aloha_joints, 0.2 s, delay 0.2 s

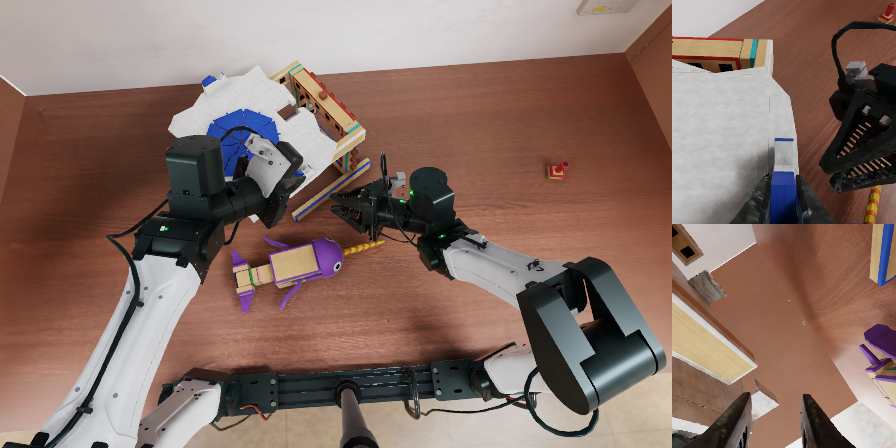R joints 21 95 37 37 -45 106, 332 13 150, 35 90 -26, -55 -2 -83, 23. L joints -12 75 58 -21 35 24, 345 80 241, 51 -69 -51, -80 -60 1, 9. Camera 72 31 786, 32 -2 -95, -7 -100 0
[-0.206, 1.305, 1.010, -0.362, 0.611, 0.418, 0.09, 0.367, 1.657, 0.649, 0.654, -0.790, 1.844, 0.24]

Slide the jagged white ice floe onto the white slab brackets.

[-0.217, 1.325, 0.990, -0.309, 0.579, 0.388, 0.00, 0.367, 1.661, 0.649, 0.656, -0.789, 1.844, 0.25]
